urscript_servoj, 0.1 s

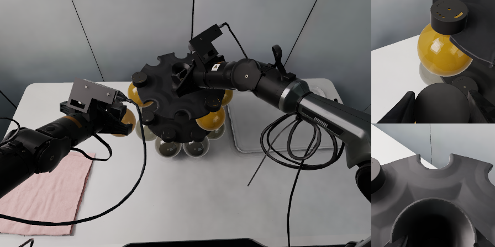R joints 31 106 -82 32 20 -38, 439 5 251, 59 57 -56, 69 -72 0, 37. L joints -21 72 -39 3 5 -2, 344 169 238, 78 -31 -54, -39 -92 -2, 40. Camera 1 16 687, 55 -3 -84, -3 -100 2
servoj([0.5474, 1.8476, -1.4369, 0.5529, 0.3445, -0.6565]) # right
rq_move(160) # right
servoj([-0.3723, 1.2526, -0.6811, 0.0538, 0.0818, -0.0286]) # left
rq_move(152) # left

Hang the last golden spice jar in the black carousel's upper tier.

rq_move(165) # right
servoj([-0.4391, 1.2363, -0.6957, 0.0391, 0.1116, -0.0139]) # left
rq_move(166) # left
